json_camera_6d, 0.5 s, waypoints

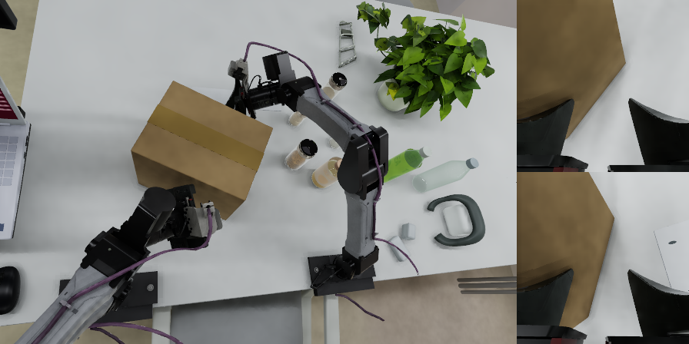R -94 -152 866, -97 21 14, -5 -71 71, 85. L -158 94 737, 54 -16 83, 23 97 4, 86. Camera 852, 28 -33 -90
{"right": {"position": [-0.094, -0.152, 0.866], "rotation": [-0.252, -0.675, -0.694, -0.051, -0.707, 0.706], "gripper": 0.085}, "left": {"position": [-0.158, 0.094, 0.737], "rotation": [0.813, -0.167, -0.558, 0.227, 0.973, 0.040], "gripper": 0.086}}

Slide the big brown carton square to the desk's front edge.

{"right": {"position": [-0.082, -0.093, 0.832], "rotation": [-0.294, -0.636, -0.713, -0.264, -0.663, 0.700], "gripper": 0.087}, "left": {"position": [-0.124, 0.115, 0.739], "rotation": [0.843, -0.186, -0.504, 0.327, 0.922, 0.208], "gripper": 0.087}}
